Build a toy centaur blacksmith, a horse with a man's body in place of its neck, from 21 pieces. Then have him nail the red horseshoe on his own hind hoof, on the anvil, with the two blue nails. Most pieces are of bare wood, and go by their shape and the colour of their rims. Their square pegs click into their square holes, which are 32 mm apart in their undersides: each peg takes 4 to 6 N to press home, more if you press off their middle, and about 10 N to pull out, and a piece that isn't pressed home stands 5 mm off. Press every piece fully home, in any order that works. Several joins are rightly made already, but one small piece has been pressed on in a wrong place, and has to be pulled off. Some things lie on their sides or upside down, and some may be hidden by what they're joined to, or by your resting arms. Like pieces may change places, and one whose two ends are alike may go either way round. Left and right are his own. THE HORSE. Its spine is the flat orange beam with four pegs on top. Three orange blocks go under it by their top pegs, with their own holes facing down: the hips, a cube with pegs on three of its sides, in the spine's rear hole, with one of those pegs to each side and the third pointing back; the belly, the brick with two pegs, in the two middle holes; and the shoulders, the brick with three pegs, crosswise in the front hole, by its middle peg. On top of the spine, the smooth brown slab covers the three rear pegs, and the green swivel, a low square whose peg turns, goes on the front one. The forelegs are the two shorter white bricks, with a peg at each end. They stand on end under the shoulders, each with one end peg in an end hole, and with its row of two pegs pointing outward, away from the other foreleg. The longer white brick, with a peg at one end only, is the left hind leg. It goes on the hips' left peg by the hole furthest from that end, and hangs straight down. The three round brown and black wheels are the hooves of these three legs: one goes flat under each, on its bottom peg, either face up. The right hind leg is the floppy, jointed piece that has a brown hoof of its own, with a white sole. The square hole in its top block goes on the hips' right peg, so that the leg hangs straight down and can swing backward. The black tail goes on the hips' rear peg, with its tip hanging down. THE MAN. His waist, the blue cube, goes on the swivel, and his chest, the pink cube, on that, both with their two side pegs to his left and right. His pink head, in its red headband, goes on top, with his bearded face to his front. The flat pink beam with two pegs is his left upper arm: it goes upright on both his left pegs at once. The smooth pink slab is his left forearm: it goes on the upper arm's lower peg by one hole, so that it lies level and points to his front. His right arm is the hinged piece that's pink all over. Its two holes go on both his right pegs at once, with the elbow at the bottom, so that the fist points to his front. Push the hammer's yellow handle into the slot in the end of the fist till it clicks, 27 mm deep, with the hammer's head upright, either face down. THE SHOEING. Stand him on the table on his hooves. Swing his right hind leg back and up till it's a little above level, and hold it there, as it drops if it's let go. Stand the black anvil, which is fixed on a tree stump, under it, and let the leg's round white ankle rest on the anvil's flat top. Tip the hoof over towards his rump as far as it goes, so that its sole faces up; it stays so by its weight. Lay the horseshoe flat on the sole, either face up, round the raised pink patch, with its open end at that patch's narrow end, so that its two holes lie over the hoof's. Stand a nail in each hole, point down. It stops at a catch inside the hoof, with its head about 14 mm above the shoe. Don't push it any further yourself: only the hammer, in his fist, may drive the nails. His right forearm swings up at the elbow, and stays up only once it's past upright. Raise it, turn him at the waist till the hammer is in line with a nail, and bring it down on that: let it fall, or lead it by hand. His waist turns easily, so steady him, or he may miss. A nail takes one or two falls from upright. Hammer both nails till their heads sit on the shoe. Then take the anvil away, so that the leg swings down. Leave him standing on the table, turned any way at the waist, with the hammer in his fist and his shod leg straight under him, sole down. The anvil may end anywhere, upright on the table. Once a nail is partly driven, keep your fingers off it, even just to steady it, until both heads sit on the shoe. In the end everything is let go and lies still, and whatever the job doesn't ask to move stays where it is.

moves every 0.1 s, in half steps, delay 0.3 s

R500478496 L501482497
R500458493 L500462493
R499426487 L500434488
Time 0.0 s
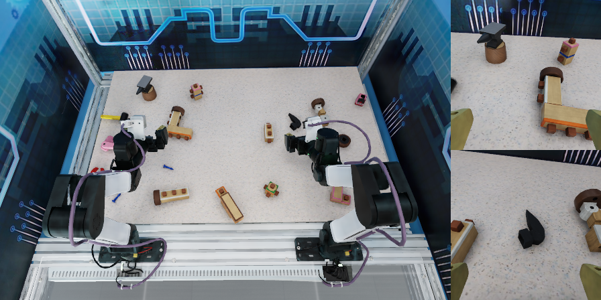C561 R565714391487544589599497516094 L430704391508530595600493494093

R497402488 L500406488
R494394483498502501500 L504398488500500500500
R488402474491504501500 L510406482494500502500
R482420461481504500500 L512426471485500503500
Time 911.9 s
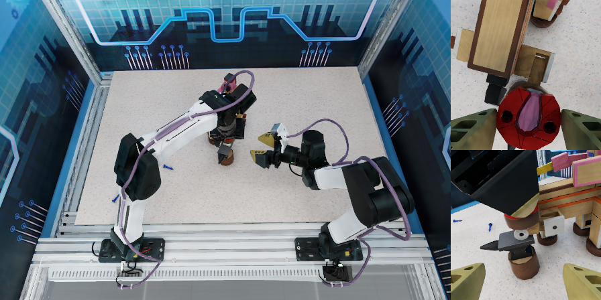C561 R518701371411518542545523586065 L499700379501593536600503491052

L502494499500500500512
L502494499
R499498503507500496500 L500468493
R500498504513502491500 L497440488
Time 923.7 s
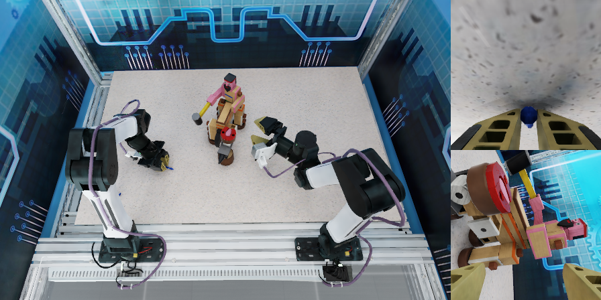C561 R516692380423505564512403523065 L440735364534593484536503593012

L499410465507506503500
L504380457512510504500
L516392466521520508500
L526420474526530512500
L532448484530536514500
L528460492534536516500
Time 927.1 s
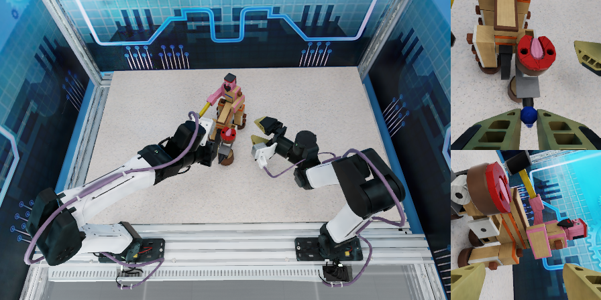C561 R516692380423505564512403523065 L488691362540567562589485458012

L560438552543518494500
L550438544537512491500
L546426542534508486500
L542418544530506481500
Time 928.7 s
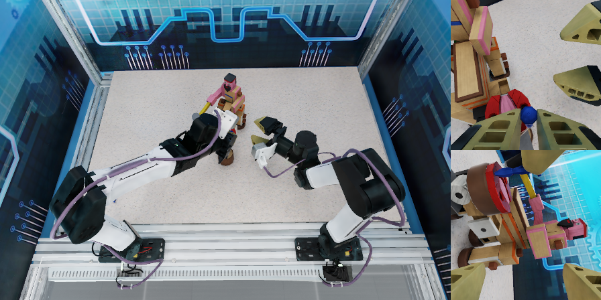C561 R516692380423505564512403523065 L503690372550555567579503439012

L516434525521498484500
L513436525521498484500
L513438525521498484500
L513438525521498484500
L513438525521498484500
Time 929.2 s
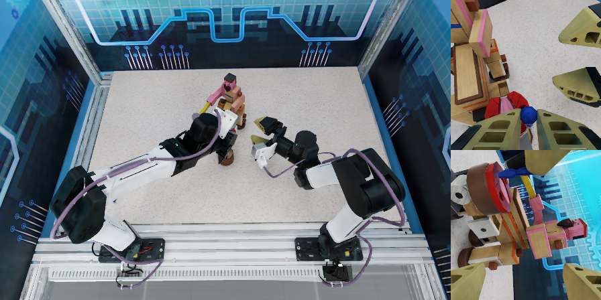C561 R516692380423505564512403523065 L503689373550555567579503439012

L513438525521498484500
L513438525521498484500
L512442523519498485500
L509450518516498488500
L504464514511498491500
L501478509506498494500
L499484506
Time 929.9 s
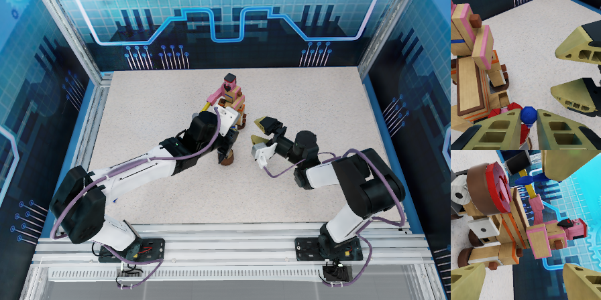C561 R516692380423505564512403523065 L505685374553550569579503438012

L498488504
L498488504
L498490504
L498490504
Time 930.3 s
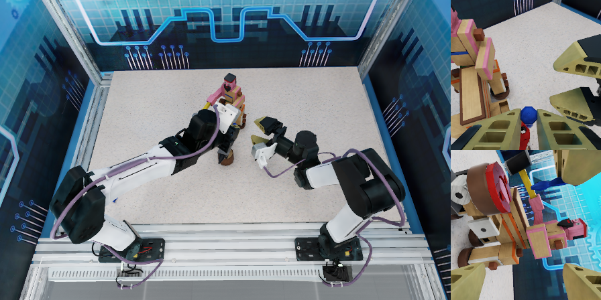C561 R516692380423505564512403523065 L505683375553547570579502438012

L498490504
L498490504
L498490504
L498490504
L498492501
L498492501
L498494501
L498494501
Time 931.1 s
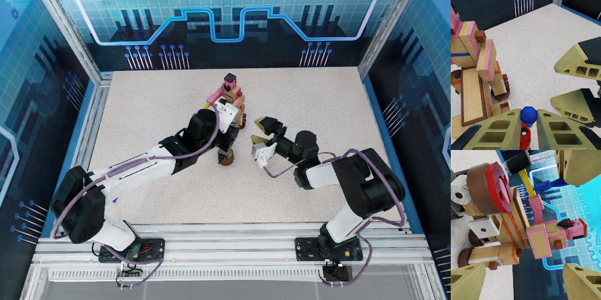C561 R516692380423505564512403523065 L505682375554546571579502439012

L498500501
L498504501
L497510502
L496518500
L494528499
L493536497495502503500
L492546495494502506500
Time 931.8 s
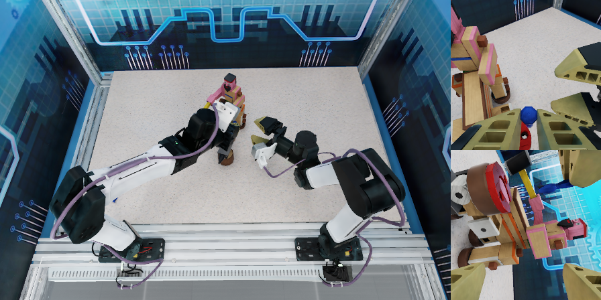C561 R516692380423505564512403523065 L505681376554544571579502439012

L491554494493500507500
L495560492493502507500
L496562491493502507500
L496556491493502507500
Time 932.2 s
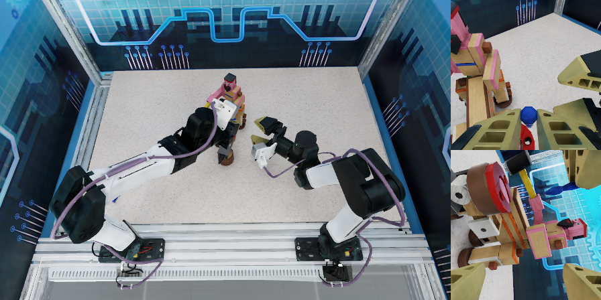C561 R516692380423505564512403523065 L505680377554542573580502440012

L496548491493502507500
L496540491494502506500
L496540491493502507500
L496542491493502507500
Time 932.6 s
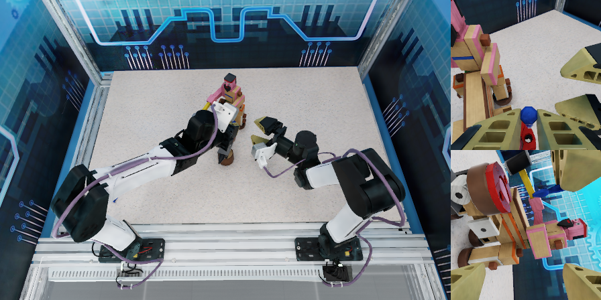C561 R516692380423505564512403523065 L505683377554543573580502440012

L495542489493502507500
L495542489493502507500
L495542489493502507500
L495542489493502507500
L495542489493502507500
L496538491493502507500
L498524494496502505500
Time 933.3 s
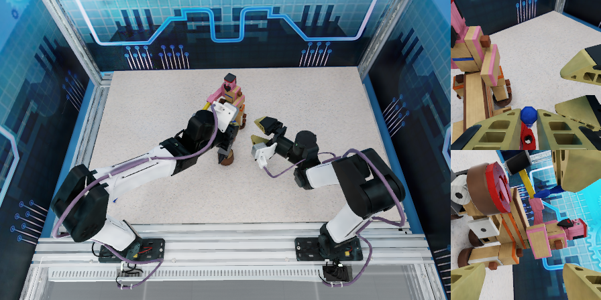C561 R516692380423505564512403523065 L505683377554542573580502440012

L501512494
L501508494
L502506496
L502504496
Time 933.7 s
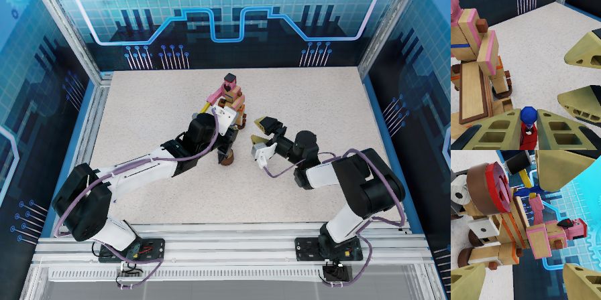C561 R516692380423505564512403523065 L504687377553545572580502440012

L502504496
L502504496
L502504496
L502504496
L502504496
L502504496
L501504497
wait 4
L502506499
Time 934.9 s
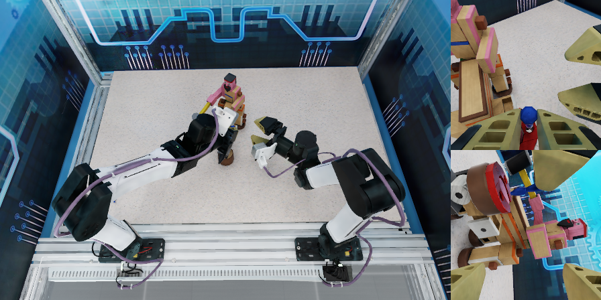C561 R516692380423505564512403523065 L504688377553546571579503439012

L502512499
L502516499
L503516501
L503512501
L504508502
L502510503
L502510503
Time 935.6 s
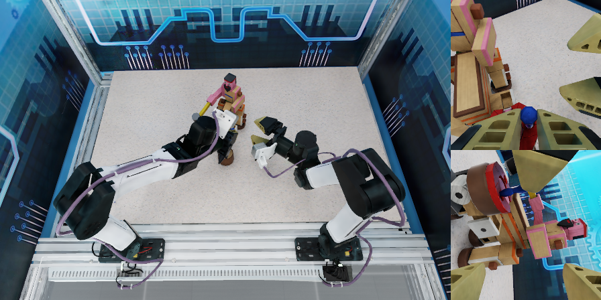C561 R516692380423505564512403523065 L504691376553547571579503439012

L501506502
hold
hold
hold
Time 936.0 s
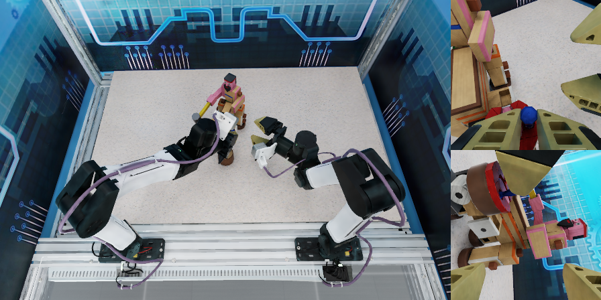C561 R516692380423505564512403523065 L504693376553547571579503439012

hold
hold
L500500500500498500530
L500502500500500500530
L500502500500500500516
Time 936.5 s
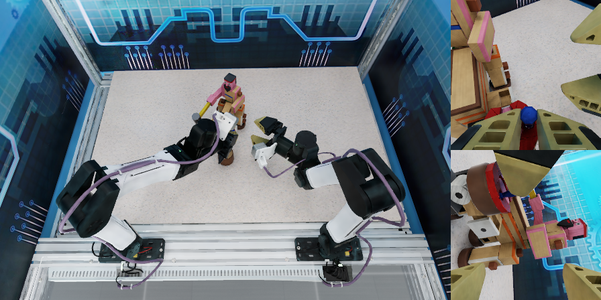C561 R516692380423505564512403523065 L504693376553546571579503439012

hold
L496474493
L492448488
L470424465495498503500
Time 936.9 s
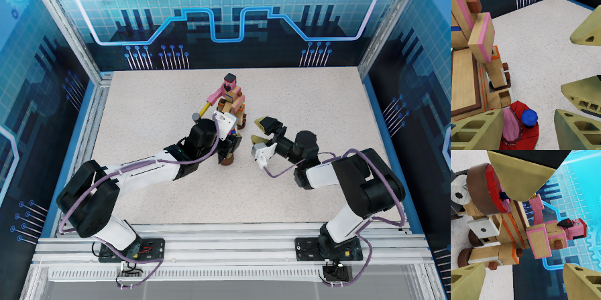C561 R516692380423505564512403523065 L504693377553546571579503439042

L451398441492496505500
L438406428490494506500
L430438424485492510500
L422484426476488515500
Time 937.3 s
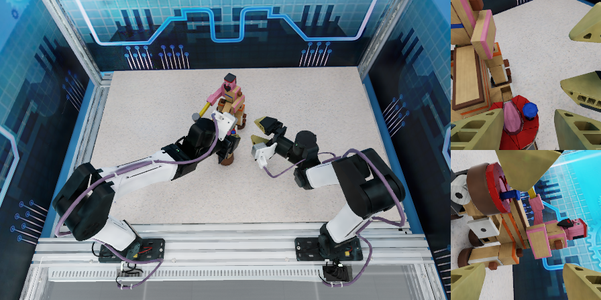C561 R516692380423505564512403523065 L502690374552548570579503439042

L437506446478488517500
L427514457475482513500
L414518462473476513500
L409514466473474510500
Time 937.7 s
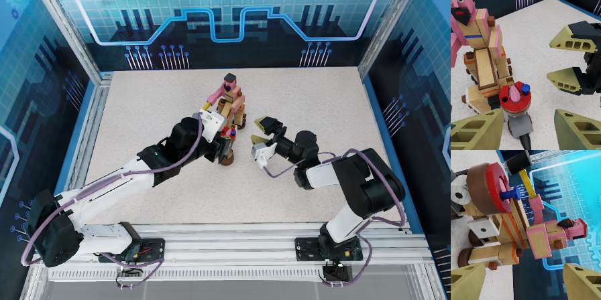C561 R516692380423505564512403523065 L495679364552550569579502439042

L403522486472464504500
L397534506469456501500
L397544516466452498500
L397550514463452495500
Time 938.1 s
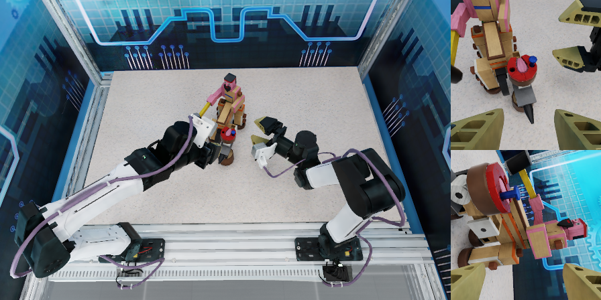C561 R516692380423505564512403523065 L487680359546559566583498444042

L404548507464454492500
L410548501465454489500
L416548495465456487500
L416548492464456485500
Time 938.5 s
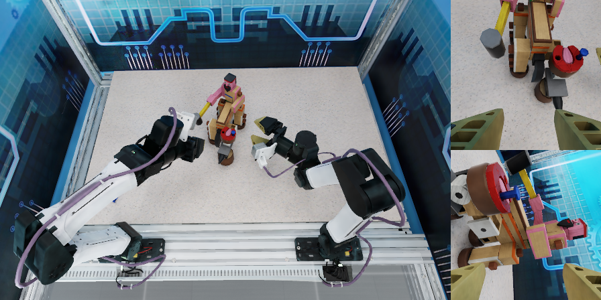C561 R516692380423505564512403523065 L472685365532566568593491465042

L418548486464454485500
L420546482466454484500
L424546478465454482500
L423548476465454482500
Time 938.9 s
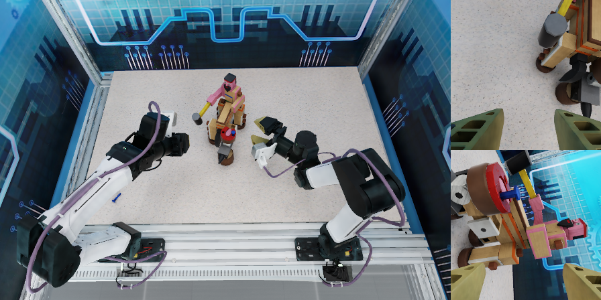C561 R516692380423505564512403523065 L459690369521572566598481489042

L425546472465454482500
L429548467465454482500
L430548462465454479500
L434546459465454479500
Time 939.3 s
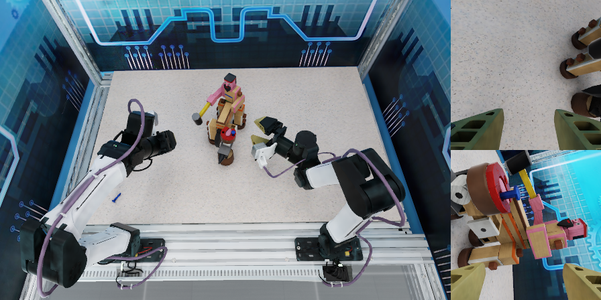C561 R516692380423505564512403523065 L446695370513577562595472514042

L436544456467454478500
L441542452467454478500
L443544448466454477500
L445542447468454476500
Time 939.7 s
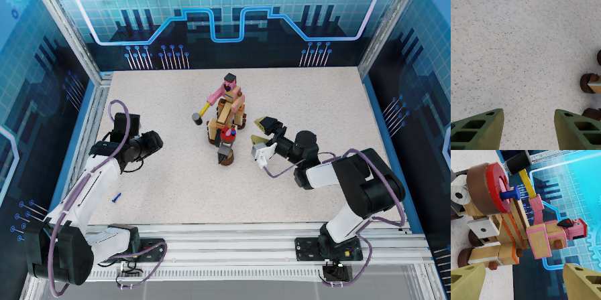C561 R516692380423505564512403523065 L435700369507582556586466539042

L448542445468452476500
L453540442468452476500
L457538440469452474500
L458536439470452472500
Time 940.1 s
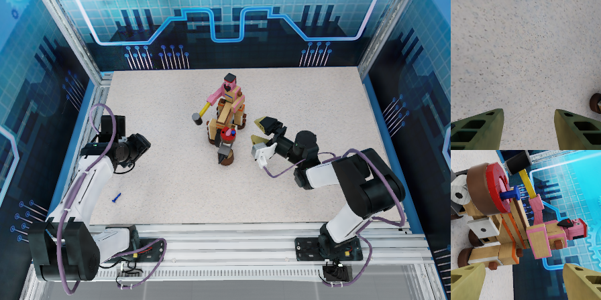C561 R516692380423505564512403523065 L424704366503586550571462560042

L463536436470452472500
L468534435470452472500
L473534432472452471500
L473534432471452469500
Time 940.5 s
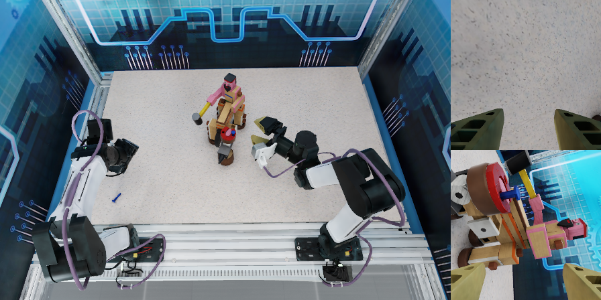C561 R516692380423505564512403523065 L415708363501589545550461577042

L476532430471452469500
L482530431472452468500
L488530429474452467500
L490528428474452467500
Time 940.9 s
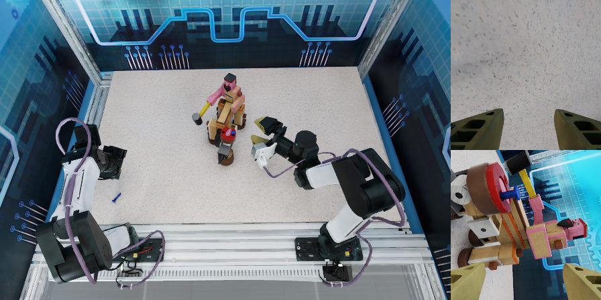C561 R516692380423505564512403523065 L407711357501592539526462589042

L494526428474450467500
L497524428476450466500
L501524428475450464500
L504524429476450463500
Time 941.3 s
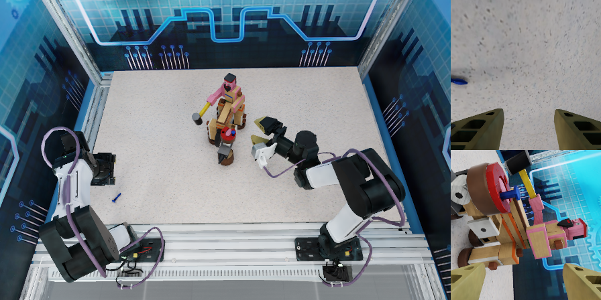C561 R516692380423505564512403523065 L401714352503593536500464593042

L508520431478450462500
L512520430478450462500
L516520433479452459500
L519518433479452459500
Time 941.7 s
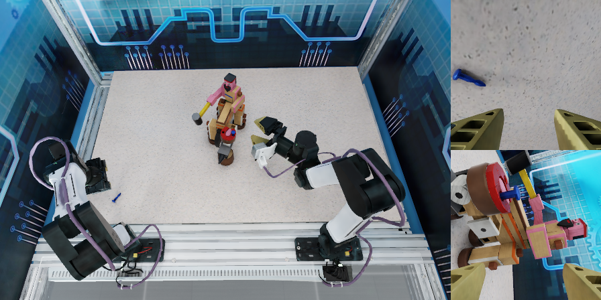C561 R516692380423505564512403523065 L396716346504594533473469591042

L522518434480450458500
L527514435480450458500
L530514436482450457500
L532512439484450456500
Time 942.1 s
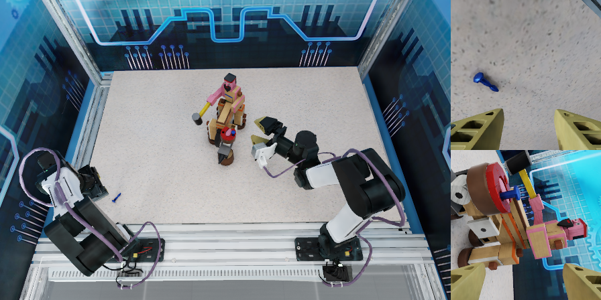C561 R516692380423505564512403523065 L392718340507594532449476583042

L537518443484450456500
L541524450485452455500
L547530463487466461500
L546528475488478470500
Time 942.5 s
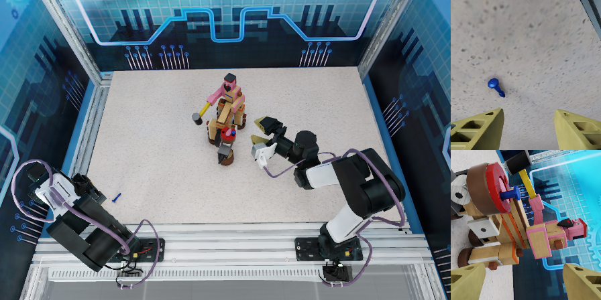C561 R516692380423505564512403523065 L389720334510594533428484568042

L541522486490486478500
L531518492494490483500
L530516495495494484500
L530516495495494484500
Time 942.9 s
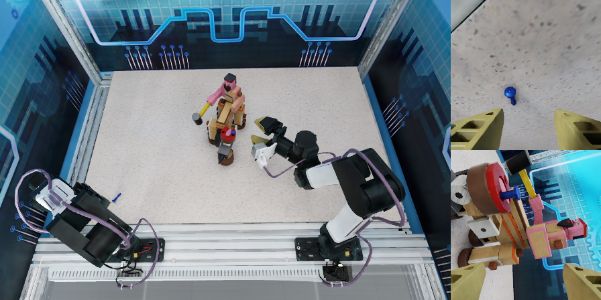C561 R516692380423505564512403523065 L392725330516594531418495557042

L530516495494496487500
L529514493494496487500
L528510492494496487500
L526504488493496485500
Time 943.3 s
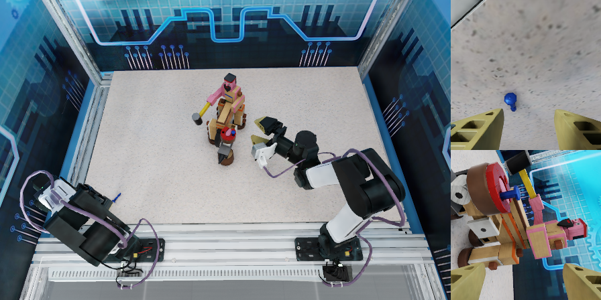C561 R516692380423505564512403523065 L392728331517593532417496555042

L527502487493496485500
L526502485493496485500
L526500485493496485500
L528500484493496485500
